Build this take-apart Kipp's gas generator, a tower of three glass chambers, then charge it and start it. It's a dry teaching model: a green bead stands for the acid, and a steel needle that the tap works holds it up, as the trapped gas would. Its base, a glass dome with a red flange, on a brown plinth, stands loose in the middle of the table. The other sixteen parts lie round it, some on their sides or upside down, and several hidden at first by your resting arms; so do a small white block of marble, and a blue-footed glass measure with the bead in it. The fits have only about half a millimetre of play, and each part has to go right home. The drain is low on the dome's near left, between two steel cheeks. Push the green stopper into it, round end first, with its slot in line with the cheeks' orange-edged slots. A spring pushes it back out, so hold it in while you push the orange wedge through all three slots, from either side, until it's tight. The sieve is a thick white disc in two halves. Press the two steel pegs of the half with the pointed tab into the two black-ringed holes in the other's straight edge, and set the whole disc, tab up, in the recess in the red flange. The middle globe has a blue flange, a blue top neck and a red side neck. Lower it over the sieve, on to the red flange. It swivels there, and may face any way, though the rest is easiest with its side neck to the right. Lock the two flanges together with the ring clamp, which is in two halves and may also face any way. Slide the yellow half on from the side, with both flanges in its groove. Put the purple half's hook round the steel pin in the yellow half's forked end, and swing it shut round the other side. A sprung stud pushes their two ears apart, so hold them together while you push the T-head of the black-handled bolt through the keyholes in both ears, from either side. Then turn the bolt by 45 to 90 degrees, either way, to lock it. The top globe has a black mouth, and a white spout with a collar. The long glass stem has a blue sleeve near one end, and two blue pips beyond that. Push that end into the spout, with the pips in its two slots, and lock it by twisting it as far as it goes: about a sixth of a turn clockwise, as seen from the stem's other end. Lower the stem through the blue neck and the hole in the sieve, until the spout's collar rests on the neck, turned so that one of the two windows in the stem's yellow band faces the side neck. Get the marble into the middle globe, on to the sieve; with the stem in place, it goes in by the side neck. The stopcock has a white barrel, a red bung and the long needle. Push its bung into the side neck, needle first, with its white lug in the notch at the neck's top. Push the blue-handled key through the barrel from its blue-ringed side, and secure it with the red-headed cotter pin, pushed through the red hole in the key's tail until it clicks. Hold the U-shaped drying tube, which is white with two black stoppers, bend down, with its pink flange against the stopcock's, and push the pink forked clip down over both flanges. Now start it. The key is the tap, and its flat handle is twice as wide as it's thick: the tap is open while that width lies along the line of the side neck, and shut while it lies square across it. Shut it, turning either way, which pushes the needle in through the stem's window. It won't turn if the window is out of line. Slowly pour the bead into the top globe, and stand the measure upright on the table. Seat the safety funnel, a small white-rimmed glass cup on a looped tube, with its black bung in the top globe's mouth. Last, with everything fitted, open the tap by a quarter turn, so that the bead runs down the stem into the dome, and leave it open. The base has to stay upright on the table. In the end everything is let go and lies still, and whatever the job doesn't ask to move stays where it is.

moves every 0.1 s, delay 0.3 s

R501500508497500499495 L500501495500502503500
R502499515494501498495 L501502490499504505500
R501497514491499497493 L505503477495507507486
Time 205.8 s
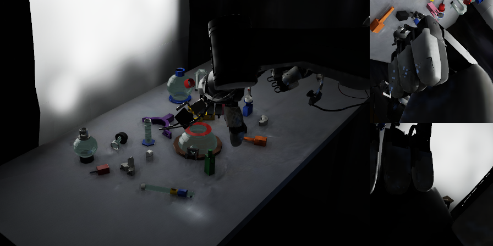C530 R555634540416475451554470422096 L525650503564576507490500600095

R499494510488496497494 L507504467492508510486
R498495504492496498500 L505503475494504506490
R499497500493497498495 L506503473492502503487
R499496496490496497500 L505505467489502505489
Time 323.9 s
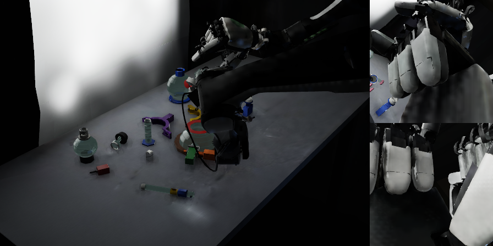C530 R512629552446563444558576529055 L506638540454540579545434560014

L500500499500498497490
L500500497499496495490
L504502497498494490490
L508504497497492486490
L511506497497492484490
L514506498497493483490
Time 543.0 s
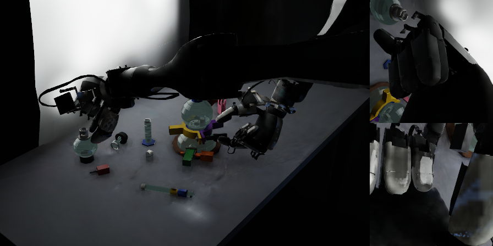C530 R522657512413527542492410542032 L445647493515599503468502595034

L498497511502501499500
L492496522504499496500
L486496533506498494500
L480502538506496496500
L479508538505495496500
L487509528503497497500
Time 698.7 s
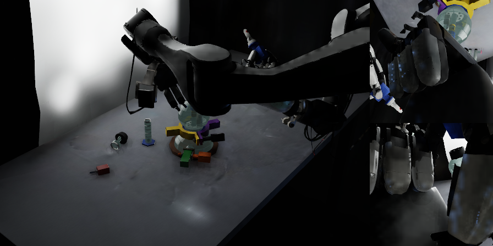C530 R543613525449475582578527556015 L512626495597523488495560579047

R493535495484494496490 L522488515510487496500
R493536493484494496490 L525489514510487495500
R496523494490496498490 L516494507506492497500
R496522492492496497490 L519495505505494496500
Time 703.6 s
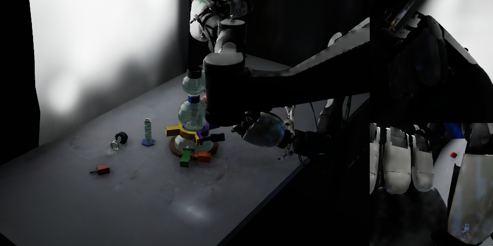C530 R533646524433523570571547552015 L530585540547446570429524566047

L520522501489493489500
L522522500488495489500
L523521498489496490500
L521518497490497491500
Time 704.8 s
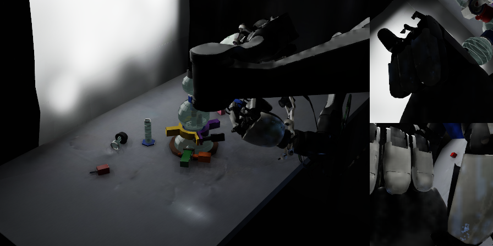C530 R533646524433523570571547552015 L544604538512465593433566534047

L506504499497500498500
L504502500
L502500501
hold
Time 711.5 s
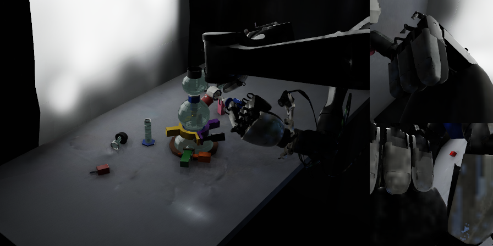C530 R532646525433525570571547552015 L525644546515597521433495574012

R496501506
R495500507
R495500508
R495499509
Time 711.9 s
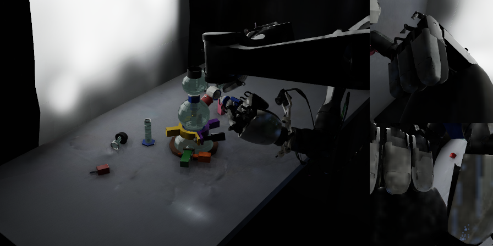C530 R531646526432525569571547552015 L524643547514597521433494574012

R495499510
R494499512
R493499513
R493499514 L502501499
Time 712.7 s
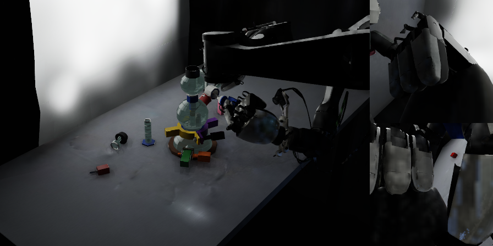C530 R529646526431525568570547554015 L523643547514597522432493573012

R491500520501503500490 L504502500
R490499521501504500490 L504501500
R490499523501504499490 L505502500
R489499525501505499490 L506502500
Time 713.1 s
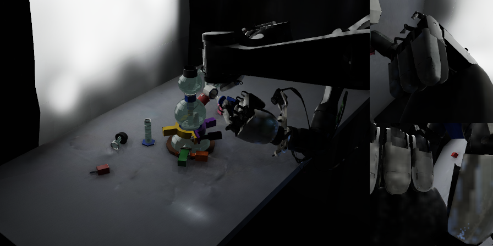C530 R528646527430524567569548555015 L522643547513597522432493573012

R491498524501505499490 L507502500
R493499523501505500490 L508502500
R494499523501505500490 L509502500
R494499523501505499490 L510502500
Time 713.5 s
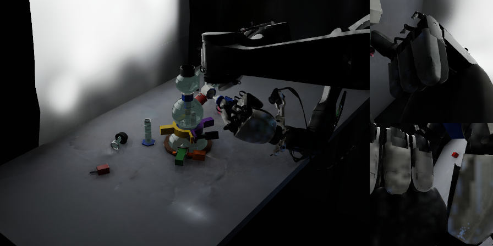C530 R527646527429524567568547556015 L521643547512597522432492573012

R494499522501505499490 L510502499
R494499522501506499490 L510502499
R494498523500506499490 L510502499
R494498522500505499490 L510502499
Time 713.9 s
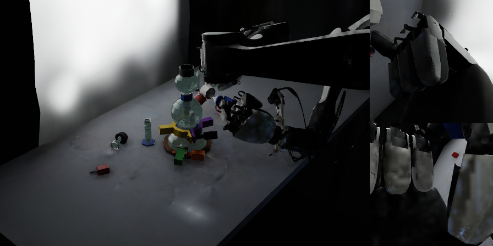C530 R527646527429524566568547556015 L521643547512597522432492573012

R494499522500505499490 L510502499
R495499523500506500490 L510502499
R495498523500506500490 L510502499
R494499522501505499490 L510502499
R494499522501505499490 L510502499
R494499522501505499490 L510502499
R500500500500500500490 L510502499
L510502499
R499500503 L510502500
R497499505 L508502501
R497499505 L507501501
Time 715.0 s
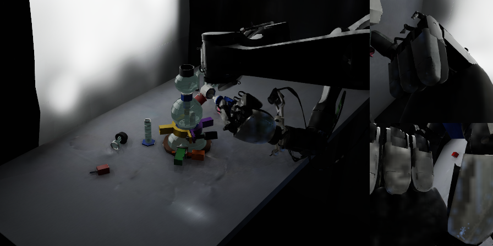C530 R527646527429524566568547556015 L522643547512597522432493573012

R497499505 L506501501
R497499505 L506501501
R497499506 L506501501
R497499506 L506501501
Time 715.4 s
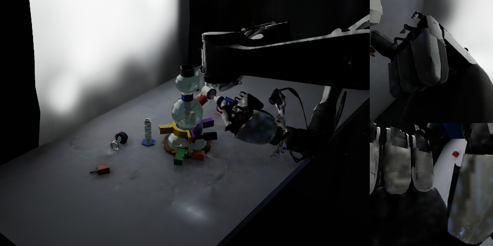C530 R527646526429524566568547556015 L522643546512597521432493573012

R499500503 L506501501
R501500500 L506501501
R502500499 L506501501
R502500499 L505501502
R503500498 L503501502
R504500496 L503501502
R504501495 L502501502
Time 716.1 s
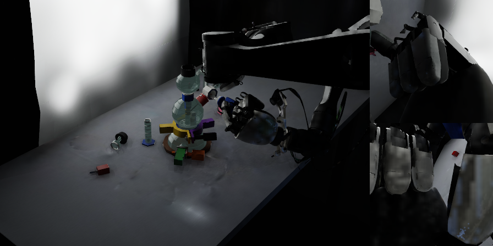C530 R528646526429524567568547556015 L523643546513597521432493573012

R503502496 L501501502
R502502497
R502502498
R502502498
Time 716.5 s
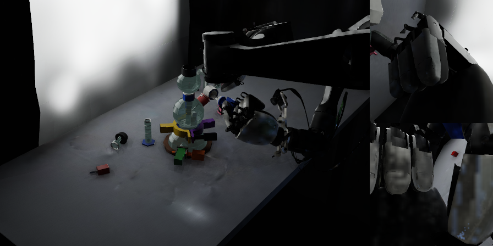C530 R528646526430523567569546556015 L523643546513597521432494573012

R502501498
hold
hold
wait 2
R500500499500502500490
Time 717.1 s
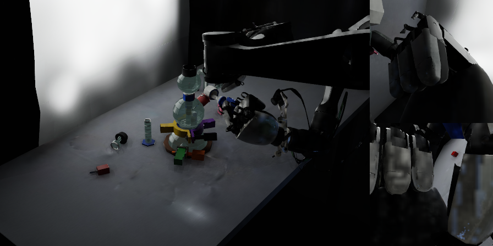C530 R529646526430523567569547556015 L524643546514597521432494573012

R501499498500505500490
R501499496499507500490
R502500494499507500490
R501499493499506501490
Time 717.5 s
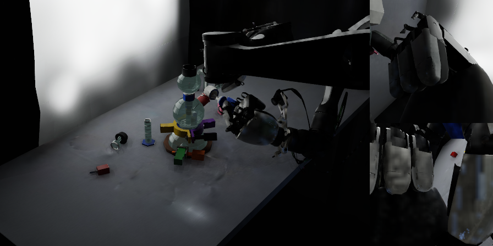C530 R529646526432524569571546554015 L524643546514597521432494573012

R502499494500506501490
R499499499500504500490
R496500504
R496499506
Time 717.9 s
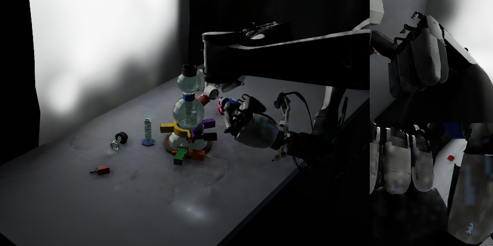C530 R530646523438524575575546547015 L524643546514597521432494573012

R496499507
R497499506
R498499504
R499499502
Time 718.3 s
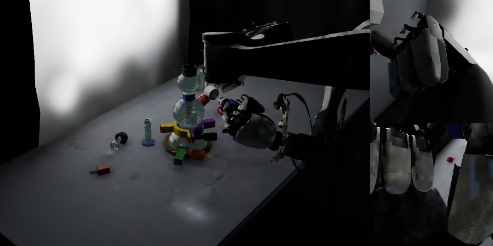C530 R529646524439525575575547546015 L524643546514597521432494573012

hold
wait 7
R499499501
R499499502
R499498503
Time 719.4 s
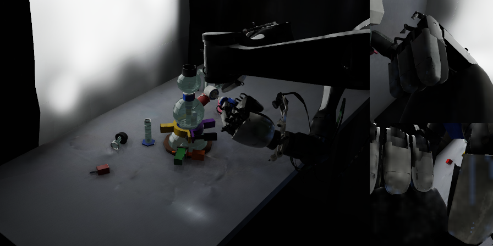C530 R529646525439524576576547546015 L524644546514597521432494573012

R499499503
R498499504
R498500504
R498500505
R498500504
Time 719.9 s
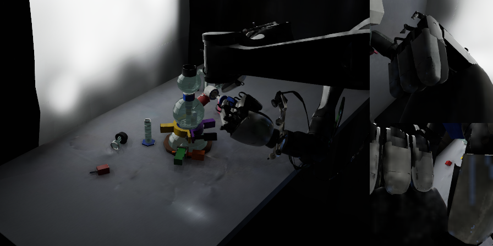C530 R528646526439524576576547546015 L524644546514597521432494573012

R497500504
R497499504
R498499503
R500500501
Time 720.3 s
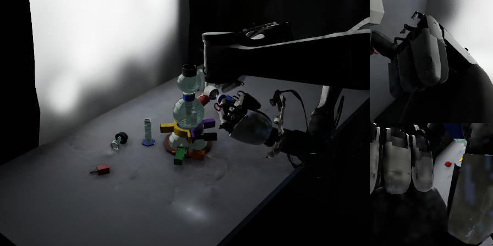C530 R528646528439524576576547546015 L524644546514597521432494573012

hold
hold
R499501499
R498502499
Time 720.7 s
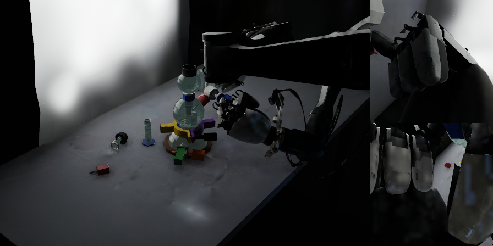C530 R527646528439524576576547546015 L524644546514597521432494573012

R498501501
R498500503
R497500504
R497500504
R497500505
R497500505
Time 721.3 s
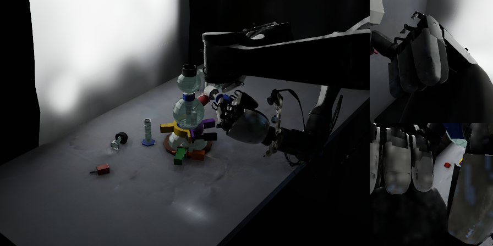C530 R526646529439524576575547546015 L524644546514597521432494573012

R497500506
R497500506
R498500505
R498501505
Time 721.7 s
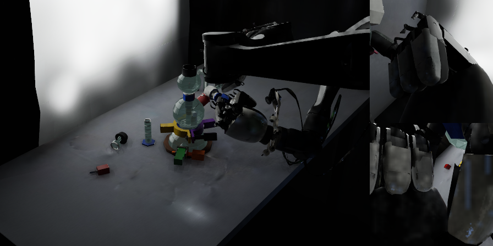C530 R525646530439524575575547546015 L524644546514597521432494573012

R498500504
R499500503
hold
hold
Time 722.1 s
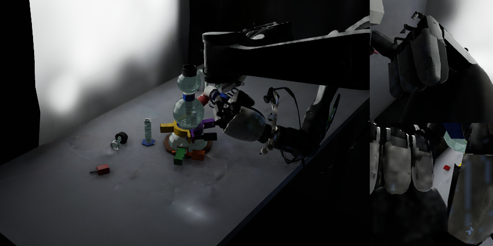C530 R524646532439524576575547546015 L524644546514597521432494573012

hold
R499500502
R499500503
R498500504
R498500504
R498501505
R497501506
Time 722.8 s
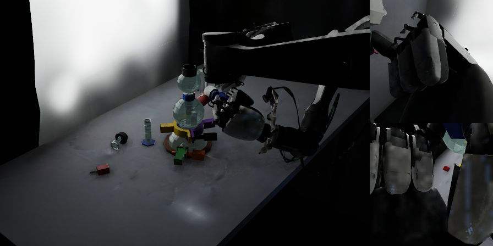C530 R524646532439524575575547546015 L524644546514597521432494573012

R497501506
R497500507
R497501506
R497501506
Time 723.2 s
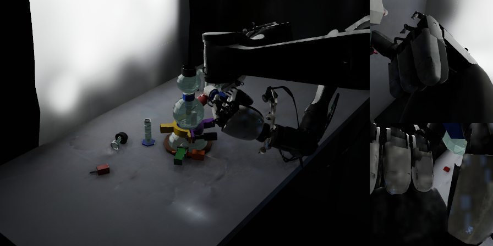C530 R523646533439524575575547546015 L524643547514597521432494573012

R498501505
R498501504
R498501504
R498501504
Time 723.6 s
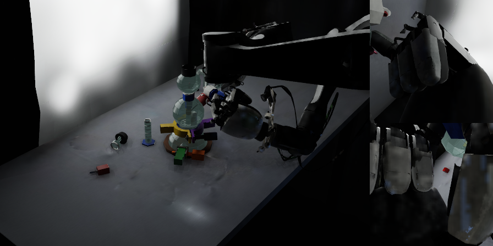C530 R523646534438523575575547547015 L523643547514597521432494573012

R499501504
R499500504
R499500503
R499501503
R500501502
R500500502
R500500503
R500501503
R500500502
R500500502
R500501502
R500500503
R500500500
R500501498499500500490
R500501498499500500524 L501500500500500500523
R500500498499500500524 L501500500500500499523
R500500498500500500518 L500500500500500500516
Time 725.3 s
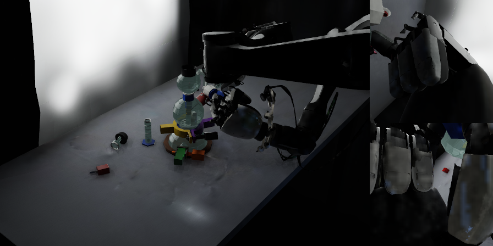C530 R523646534439523575575547547015 L523643547514597521432494573012

R502498495501498501512 L492497502501500502511
R502498492501498501508 L492498502501499502508
R503498491501498501506 L492498501501499502506
R502499493500499501505 L493499499500499501505
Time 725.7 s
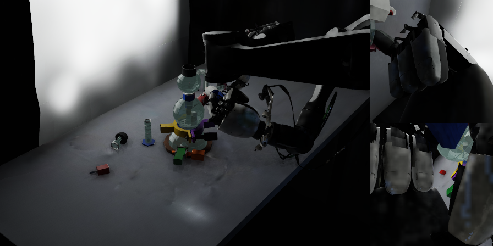C530 R522646536440525576576547545027 L526644546516597520433496574025

R501500495500499500505 L495499498500499501505
R501500497500499500505 L496499499500499501505
L497500499
hold
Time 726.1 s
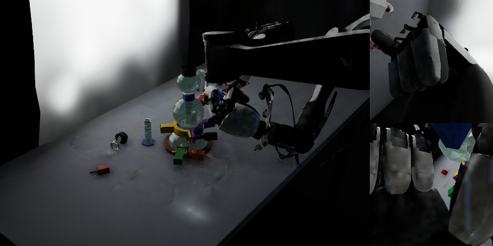C530 R522645535439524576576547546029 L526644547516597521433495574027

R506500493 L497491499
R511499488 L496484498
R511500487 L496482499
R509500488 L497483500
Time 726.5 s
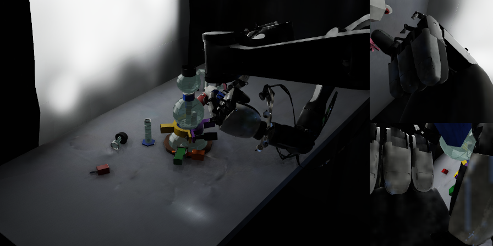C530 R522645534439523576575546547029 L525644546516597520433496574027

R508500490 L500487499
R507500491 L500488500
R506500492 L500490500
R505499493 L500490501
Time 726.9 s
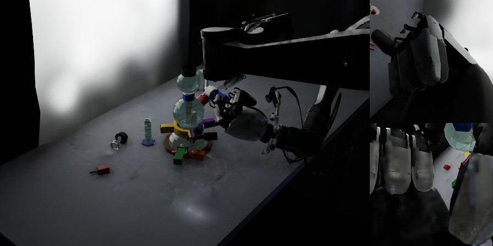C530 R526645530439523576575546547029 L523638546515597520433495574027

R505499493 L500491500
R505499493 L500491500
R504499495 L500492500
R502500497 L500495500
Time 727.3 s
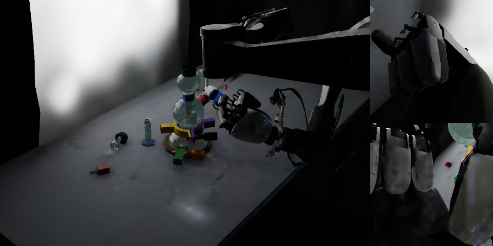C530 R528645527439523576575546547029 L523635546515597520433495574027

L501498500
hold
hold
hold
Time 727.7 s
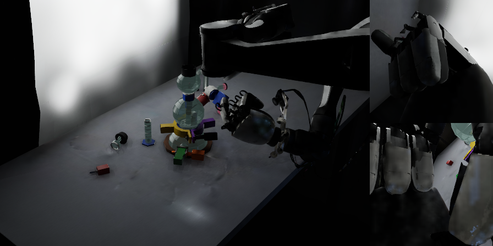C530 R529645526439524575575546547029 L523633546515597521433495574027

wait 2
L502493501499501497500
L504487502497502494500
L498473513503504493500
L491463524509506492500
L480461528515505494500
L472464529518503496500
